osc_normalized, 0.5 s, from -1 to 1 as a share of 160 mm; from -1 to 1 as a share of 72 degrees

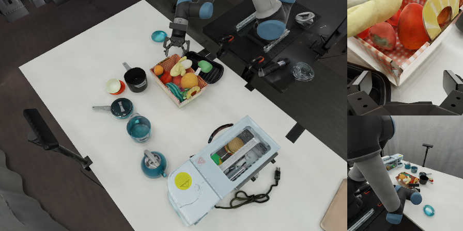R 472 -241 73, 67 47 -58, 58 -82 1, 80. Camera 1043 380 1018, -30 -33 -89, -74 67 0

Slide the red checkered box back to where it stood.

[0.189, 0.279, -0.003, 0.005, -0.001, 0.028, -0.89]
